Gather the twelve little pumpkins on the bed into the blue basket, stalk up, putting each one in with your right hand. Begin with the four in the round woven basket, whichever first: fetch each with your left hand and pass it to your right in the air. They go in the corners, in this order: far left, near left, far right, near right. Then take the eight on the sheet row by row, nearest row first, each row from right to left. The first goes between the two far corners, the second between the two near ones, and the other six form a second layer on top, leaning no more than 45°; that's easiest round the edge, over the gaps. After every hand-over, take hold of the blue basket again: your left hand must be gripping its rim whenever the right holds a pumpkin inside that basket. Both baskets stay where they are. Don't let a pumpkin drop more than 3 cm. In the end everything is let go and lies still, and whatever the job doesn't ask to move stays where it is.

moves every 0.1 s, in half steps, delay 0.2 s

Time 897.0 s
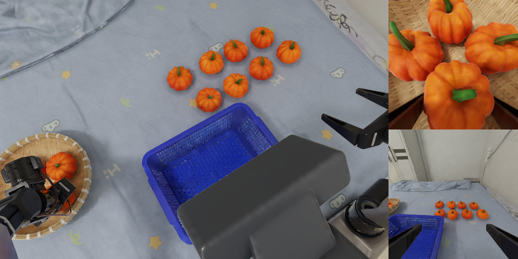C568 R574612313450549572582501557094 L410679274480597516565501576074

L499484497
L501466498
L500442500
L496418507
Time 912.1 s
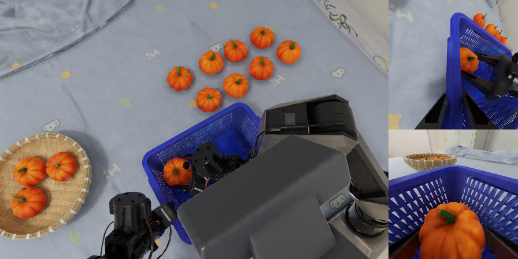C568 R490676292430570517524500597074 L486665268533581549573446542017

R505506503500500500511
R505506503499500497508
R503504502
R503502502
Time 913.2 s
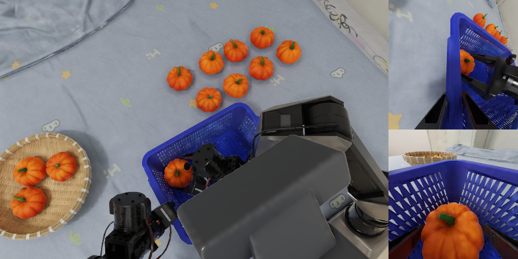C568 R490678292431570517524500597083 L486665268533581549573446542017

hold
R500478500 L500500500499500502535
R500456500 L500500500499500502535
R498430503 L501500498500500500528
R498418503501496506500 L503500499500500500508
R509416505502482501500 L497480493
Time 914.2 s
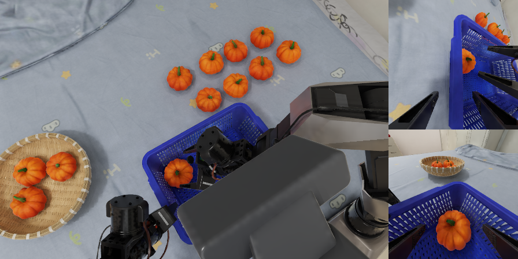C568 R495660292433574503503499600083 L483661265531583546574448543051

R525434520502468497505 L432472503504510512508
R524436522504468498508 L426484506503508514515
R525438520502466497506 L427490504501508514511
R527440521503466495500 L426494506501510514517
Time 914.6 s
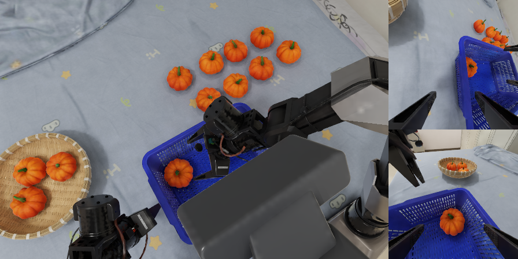C568 R500650294437577488480498598089 L472656264529585545580453537060

R528442524503468495500 L428498507501510514512
R529442522503466495500 L427502509499510516517
R530442521503466495500 L428504507499510516512
R531442522501468494500 L428508507498510515506
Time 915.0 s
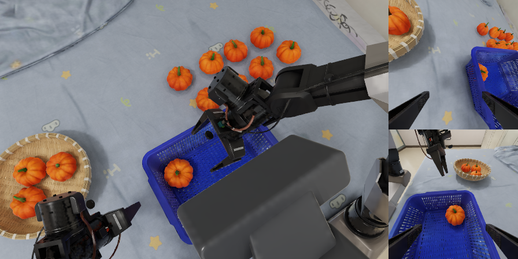C568 R508639297448581472451499587093 L456654265523587543588463529084

R533444523501468494500 L428510507498512515500
R516466517502484497500 L427510509499512516500
R499490509 L428512507498512515500
R497502501 L429512505498512515500
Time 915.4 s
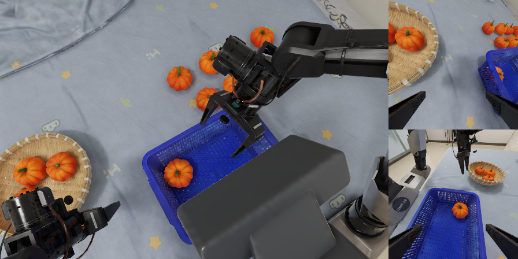C568 R514629300457583464435499576093 L444655266517589542593472522090

L428512507499512516500
L428512507497512517500
L430512506497512517500
L429512508498512515500
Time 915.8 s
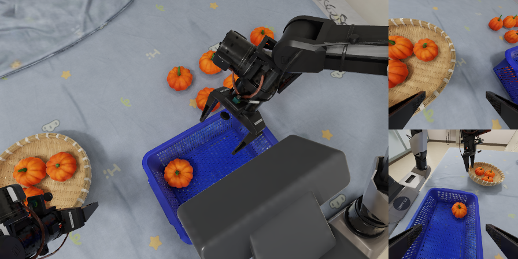C568 R513628301457583464434499575093 L430656267511591540598483513090

L429512505498512515500
L426512506498510515500
L429514505498510515500
L429514505499512513500
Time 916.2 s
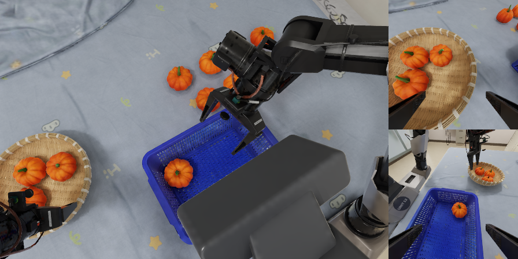C568 R513628301457583464434499575093 L416657268503592539600495504090

L429514505499512513500
L433514506497508512500
L443514505498508508500
L455512505499508506500
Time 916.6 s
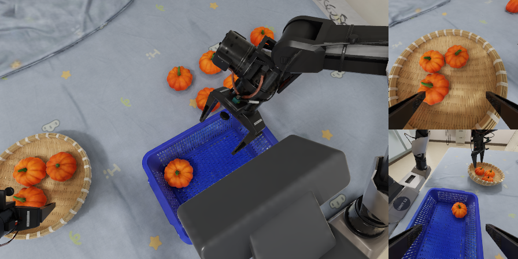C568 R513628301457583464434499575093 L402658269497592539600505496090

L473510502
L480508502498504503500
L480506502
L479506504500504504500
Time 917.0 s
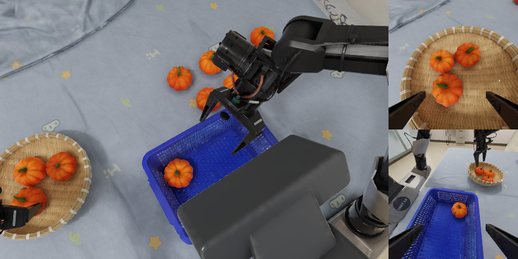C568 R513628301457583464434499575093 L394659270494592538599509493090

L482508503
L485508502
L485506502501504503500
L485506502
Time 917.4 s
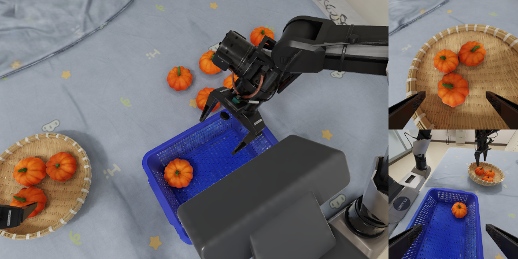C568 R513628301457583464434499575093 L390660270492592538599512491090

L487506502499504502500
L492504502
L499506502
L499504502
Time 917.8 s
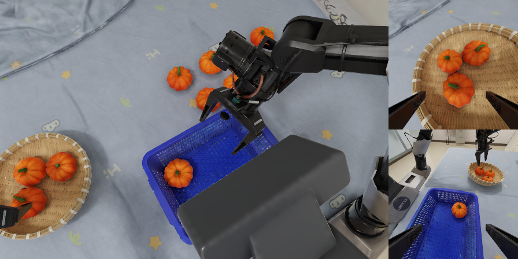C568 R513628301457583464434499575093 L388660271492592538599513490090

hold
hold
L502504501
L502504501
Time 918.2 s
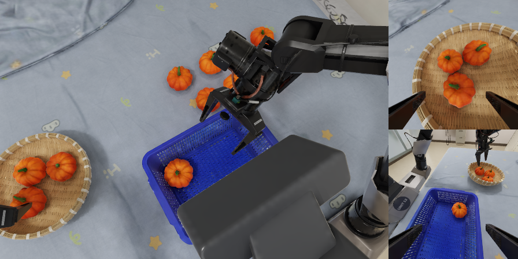C568 R513628301457583464434499575093 L388660271492592538599513490090

hold
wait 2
L500520500499514494500
L499536502497526486500
L492550498494528482500
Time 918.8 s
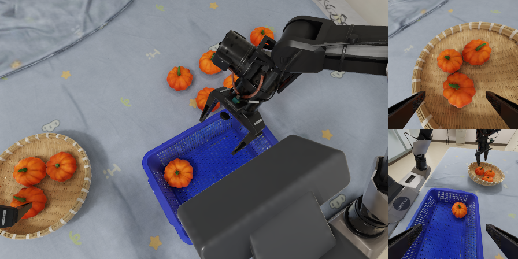C568 R513628301457583464434499575093 L388661271493592538598513487090

L490554496494530482500
L493562496494522487500
L494568499496512491500
L499562497497506493500
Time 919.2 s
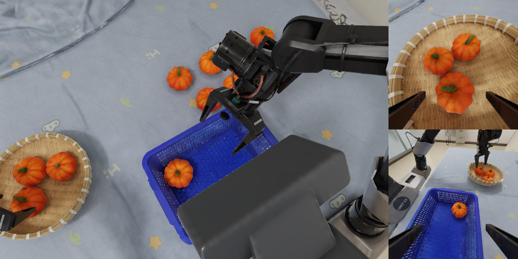C568 R513628301457583464434499575093 L388668271510593536594503466090

L499550497
L501534498
L503522499
L503512499
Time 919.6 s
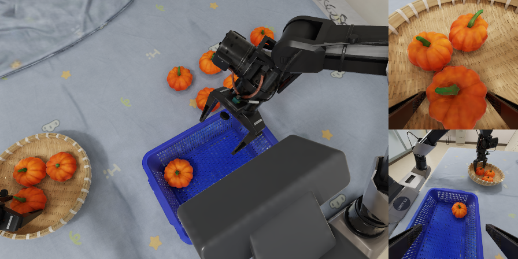C568 R513628301457583464434499575093 L387678271515593534592500462090

L503504499
L503504499500500500460
L503502499500500500460
L503500499500500500460
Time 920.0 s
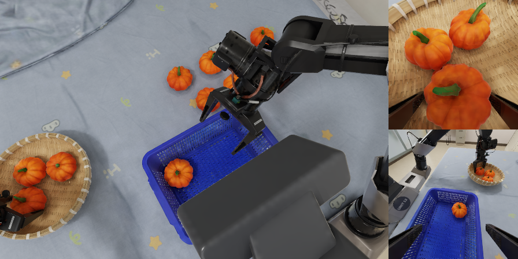C568 R513628301457583464434499575093 L387679271514593534592500462085

L503500499500500500460
L503500499498500499460
L503500499498500499460
L503484499
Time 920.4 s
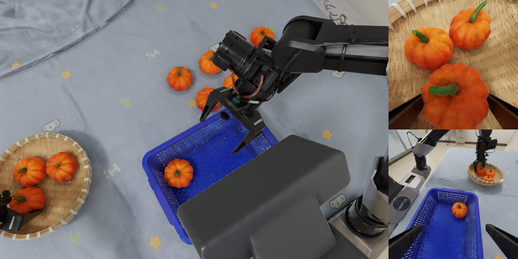C568 R513628301457583464434499575093 L387680271514593535592500462078

L503468499
L499442502
L495422504
L492412505
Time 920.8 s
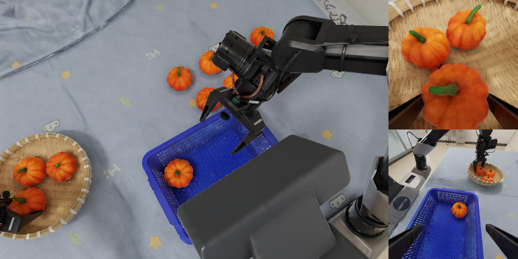C568 R513628301457583464434499575093 L388678270517593532592497462078

L493412503
L493444503
L495474504
L499492502
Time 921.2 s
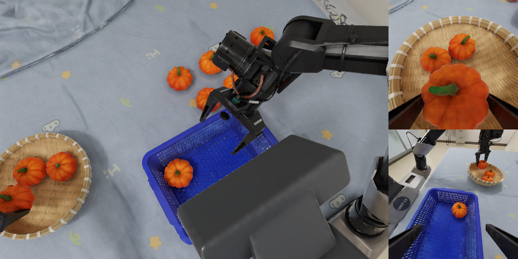C568 R513628301457583464434499575093 L388663270515593533592498462078

hold
hold
L523496505503500499490
L544492508504502498490
L568486511503506495490
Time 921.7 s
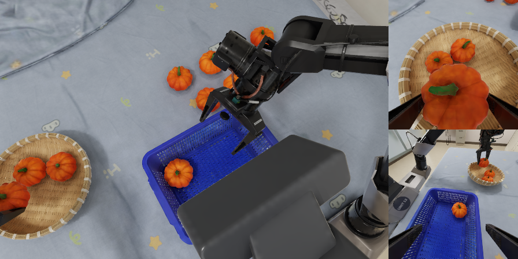C568 R513628301457583464434499575093 L387661271514593534592500462078

L576476518506508499490
L580476519506508499490
L581476517504508498490
L578478515504508498490
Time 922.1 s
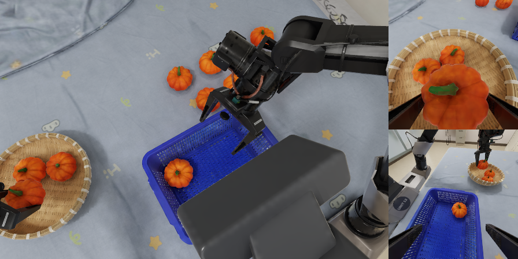C568 R513628301457583464434499575093 L400660273518592536591499458078

L577480517507510497490
L578482515507510497490
L578482515507508497490
L578482515507508497490
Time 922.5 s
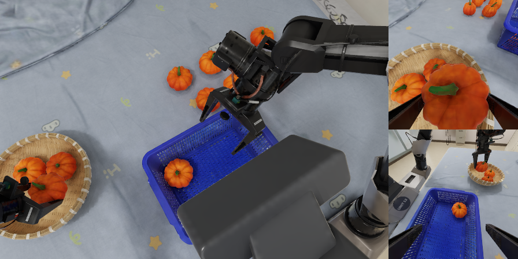C568 R513628301457583464434499575093 L413657276522590537588498453078

L578480515506510499490
L578482515504510498490
L578482515505510496490
L576482514507510497490
